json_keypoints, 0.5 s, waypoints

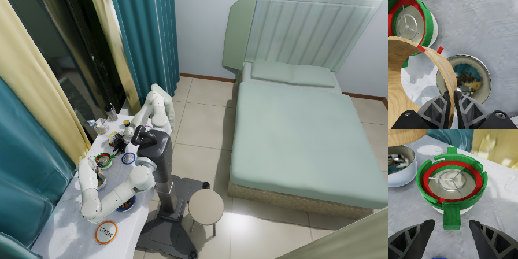R 406 -130 97, 60 43 -68, 58 -82 -1, 45. L 449 103 161, 25 -20 -95, -74 59 -31, 3. Camera -374 658 1519, 10 -62 -78, -99 -16 0
{"right": {"points": [334.4, -180.9, 178.1, 387.2, -103.0, 96.9, 424.9, -156.2, 96.6]}, "left": {"points": [419.5, 126.7, 275.4, 440.3, 110.0, 157.8, 457.5, 96.3, 165.1]}}

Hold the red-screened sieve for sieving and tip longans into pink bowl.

{"right": {"points": [358.4, -163.1, 152.7, 411.3, -85.2, 71.4, 449.0, -138.6, 71.1]}, "left": {"points": [420.2, 59.4, 269.8, 441.9, 42.3, 152.6, 456.8, 30.5, 158.8]}}
